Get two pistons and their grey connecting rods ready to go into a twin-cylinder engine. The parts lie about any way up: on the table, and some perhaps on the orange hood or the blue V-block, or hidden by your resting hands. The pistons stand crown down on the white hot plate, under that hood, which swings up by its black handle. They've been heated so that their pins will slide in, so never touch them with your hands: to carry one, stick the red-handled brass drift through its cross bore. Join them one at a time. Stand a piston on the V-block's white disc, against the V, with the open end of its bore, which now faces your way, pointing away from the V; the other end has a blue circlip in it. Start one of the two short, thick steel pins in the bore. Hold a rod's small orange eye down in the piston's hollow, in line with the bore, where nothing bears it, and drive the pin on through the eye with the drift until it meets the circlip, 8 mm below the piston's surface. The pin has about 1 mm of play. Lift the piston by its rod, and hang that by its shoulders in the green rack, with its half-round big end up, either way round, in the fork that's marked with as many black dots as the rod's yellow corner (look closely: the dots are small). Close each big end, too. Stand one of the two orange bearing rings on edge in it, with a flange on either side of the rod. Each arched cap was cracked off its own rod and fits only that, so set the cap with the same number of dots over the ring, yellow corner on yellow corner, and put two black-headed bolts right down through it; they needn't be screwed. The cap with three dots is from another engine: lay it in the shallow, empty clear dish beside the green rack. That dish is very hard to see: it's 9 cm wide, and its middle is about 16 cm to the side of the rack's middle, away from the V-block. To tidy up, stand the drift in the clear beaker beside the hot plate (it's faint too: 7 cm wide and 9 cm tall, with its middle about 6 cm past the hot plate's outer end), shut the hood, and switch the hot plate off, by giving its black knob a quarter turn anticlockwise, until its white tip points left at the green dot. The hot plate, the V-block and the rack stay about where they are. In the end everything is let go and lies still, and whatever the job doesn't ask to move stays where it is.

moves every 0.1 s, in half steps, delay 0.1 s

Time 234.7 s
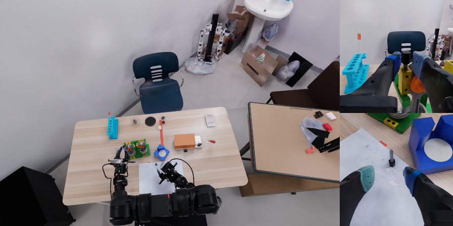C561 R468799320435549557566500575031e539746261 L414769346507474596600500493018e425747257

L500498500
hold
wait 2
R493508505 L496498476
R487514511 L496496455
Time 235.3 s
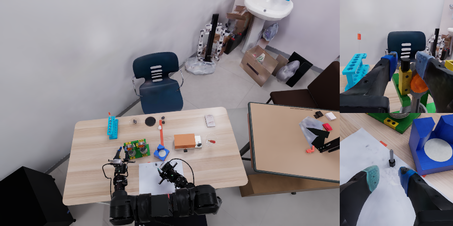C561 R468800320435550557566500575024e538746261 L415768345507474596600500492022e425747256

R487514513 L492502449
R491512511 L492500459
R489514511 L494498479
R487514511 L495500493
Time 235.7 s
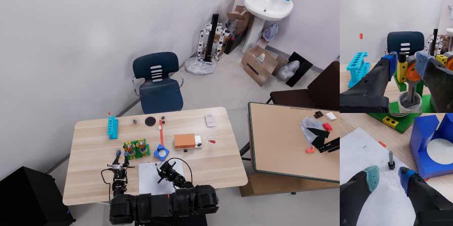C561 R466802322435550557566500575024e535747263 L414768337507474596600500492022e425747249

R489514511 L496498500
R491512509 L496500500
R493508505 L496500498
R493506505 L496500498
